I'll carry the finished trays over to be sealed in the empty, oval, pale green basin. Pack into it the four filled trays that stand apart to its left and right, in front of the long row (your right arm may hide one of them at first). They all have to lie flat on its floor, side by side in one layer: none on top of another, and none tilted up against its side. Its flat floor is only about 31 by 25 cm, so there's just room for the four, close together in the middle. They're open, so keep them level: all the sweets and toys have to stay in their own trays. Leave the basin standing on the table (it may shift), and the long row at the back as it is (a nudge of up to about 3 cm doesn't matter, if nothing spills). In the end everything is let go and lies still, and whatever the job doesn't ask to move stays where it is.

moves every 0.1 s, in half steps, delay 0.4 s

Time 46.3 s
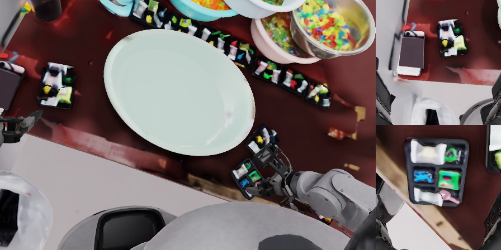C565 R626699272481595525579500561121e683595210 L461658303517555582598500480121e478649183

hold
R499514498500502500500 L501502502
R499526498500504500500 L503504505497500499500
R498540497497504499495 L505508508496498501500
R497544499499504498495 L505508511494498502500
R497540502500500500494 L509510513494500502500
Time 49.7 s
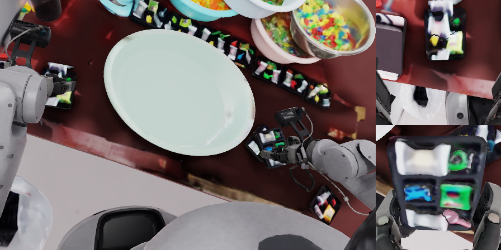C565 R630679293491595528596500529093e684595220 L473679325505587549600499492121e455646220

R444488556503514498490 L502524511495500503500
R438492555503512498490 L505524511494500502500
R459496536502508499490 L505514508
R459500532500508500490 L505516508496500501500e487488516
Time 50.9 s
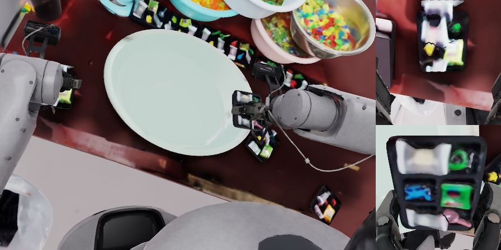C565 R605676317501596529600501493093e666578268 L476691331503591541600499495121e451642230

R453502538500514500490e432484542 L501518504496498501500
R446498542502512499490e426484544 L503518505
R459496536503510498490 L502516503496500501500e493490514
R466498529502508499490 L504512502e490486514
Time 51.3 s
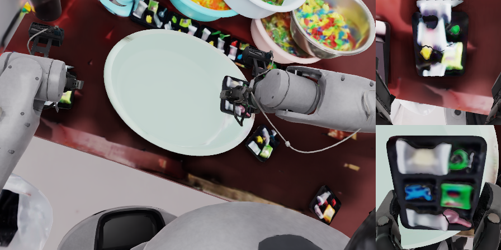C565 R596675325505595530599500483093e654574279 L476695331502592538600500495121e451641232

R471500521500508500490e453486519 L498508504
R474500519500506500490e451476516 L499508503
R483494521503504498490 L498508501
R484492520 L501506502497500499500
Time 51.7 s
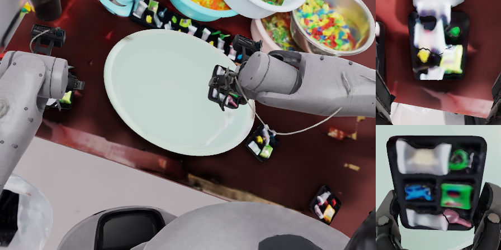C565 R588675332508595530597500475093e643572285 L477698332502593536600500495121e451640234

R487494513502502499490e464474504 L503504501e492490510
R488498510500504500490e459468503 L504504502e489488509
R492492517 L496504501
R492490517 L496504501
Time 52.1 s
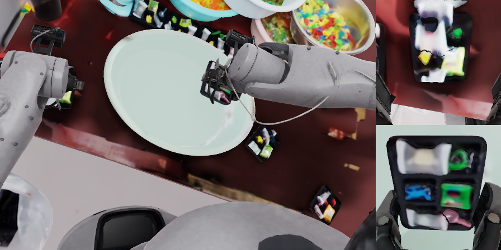C565 R583675335508595529596500471093e635569288 L477699332502594535600500496121e450639236

R490494511502502499490e467476500 L498504501
R493494507e470476498
R499492510
R500492507
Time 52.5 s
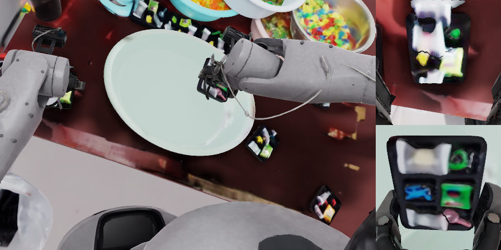C565 R582675336509595529595500470093e630566288 L477700333502594535600500495121e450638236

R499494506
R499494506
R499494506
R499496503
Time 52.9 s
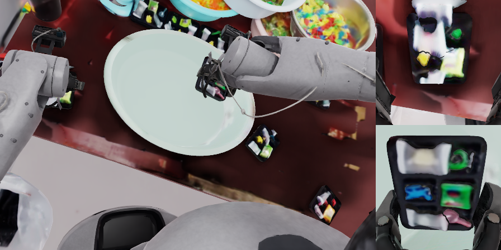C565 R581675337510595529595499469093e627564288 L477700333502594534600500496121e449638236

hold
hold
hold
hold
R487510509 L499512498
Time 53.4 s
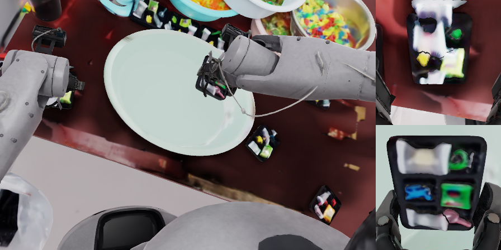C565 R581675337510595529595500469093e626565289 L477700333502594534600500496121e450638236

R472520519 L499526498
R458538523 L497536495498502501495
R450552523e423526517 L498538494498504501495
R449554521e418526513 L499536496
R468562516 L499532496
R478574507 L499528496
R486584500 L499524496
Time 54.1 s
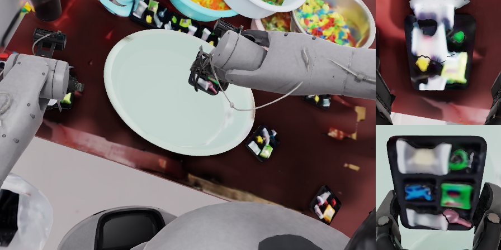C565 R574680343509595529595501468093e619569291 L477706333502594535600500494117e451639236

R489556498 L501516494
R494556494e471536503 L499518496
R494568499e471546503 L501522497
R500560493 L501520497
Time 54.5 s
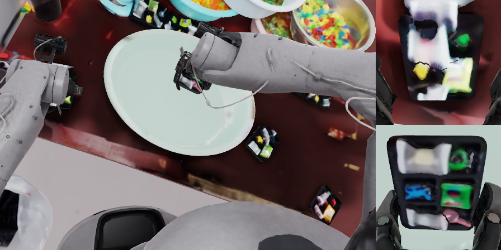C565 R568693346510595530595500469093e608577293 L477711333502594535600500494117e452640236

R499552491 L501510497497502499486
R499550496 L499504498500502500486
R500548493 L500500500500500500467
R501542490 L501500497500500500474
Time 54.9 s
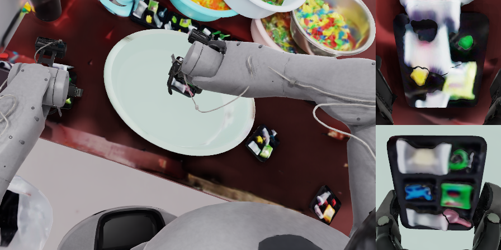C565 R567702346510595530595500469093e604584294 L477714333502594535600500494117e453641236

R501528494 L501500497500500500484
R501522494 L501500497500500500486
R501514494498500501514 L499492498500500500486
R500508493498500501512 L499484498500500500486
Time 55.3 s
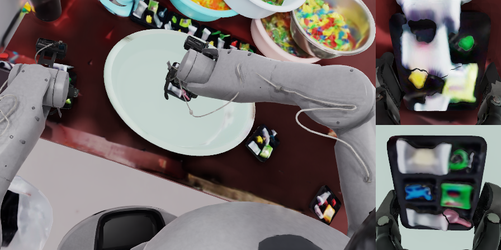C565 R567710347510595530595500469093e602591294 L477715333502594534600500494094e453641236

R501490494497500499511e496484501 L498478501
R501472494e498470501 L497474502
R499444503502500499507 L497462502
R500428500502500499506 L498452504
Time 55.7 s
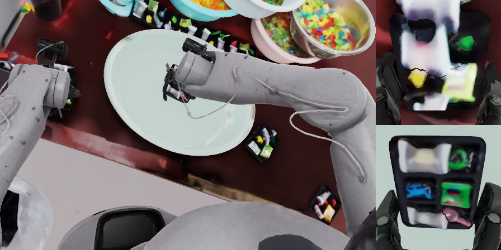C565 R567711346510595529595500469103e601591293 L477713332502594534600500493094e452640236

R503402501501500502509 L500438507502502499490
R507384500501500502506 L502430506500504500490
R513376501500500500508 L503422508503506501490
R513376498500500500505 L508422509503508501490
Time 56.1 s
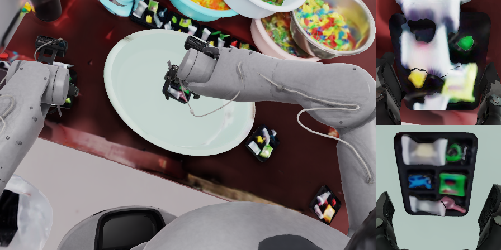C565 R567700345510595529595499469111e604581293 L477706331502594533600500493094e450639236

R533418485501504502500 L513434508503506501490
R553462472501508502500 L515444509503506501490e479472519
R568490458496510501500 L516452506e477468520
R545492473498506501500e518468484 L506468506
